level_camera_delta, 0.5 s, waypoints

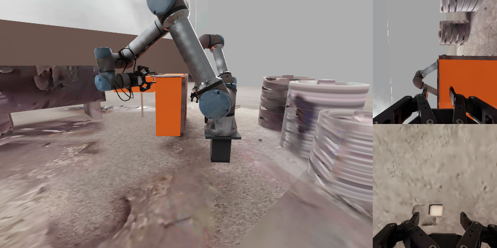R 85 387 2019, -22 96 -16, 58 0 -82, 88. L -194 63 1102, 67 -4 74, 3 100 3, 50. Camera 453, 0 30 95, 100 0 0

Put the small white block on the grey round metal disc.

R483551494500499500500 L500500500500500500499
